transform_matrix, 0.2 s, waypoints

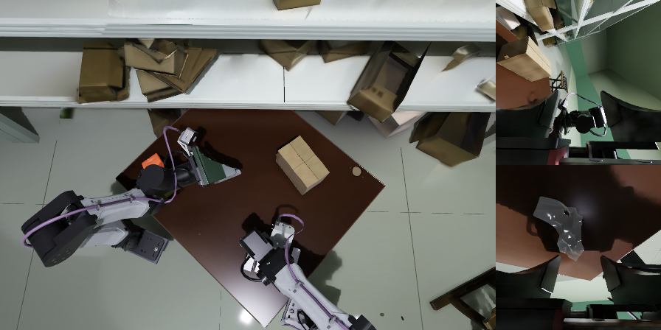R 82 -115 27, 14 0 -99, 9 -100 1, 87. L 269 72 233, 66 -73 17, -27 -2 96, 87. Camera 73 -57 1039, 27 12 -96, 39 -92 0
right matrix: 0.987 0.085 0.138 0.082 0.086 -0.996 0.002 -0.115 0.138 0.010 -0.990 0.027; gripper: 0.087
left matrix: 0.701 -0.270 0.661 0.269 0.683 -0.015 -0.730 0.072 0.207 0.963 0.174 0.233; gripper: 0.087

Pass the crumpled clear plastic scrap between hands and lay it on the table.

right matrix: 0.987 0.086 0.138 0.082 0.086 -0.996 0.007 -0.113 0.138 0.005 -0.990 0.032
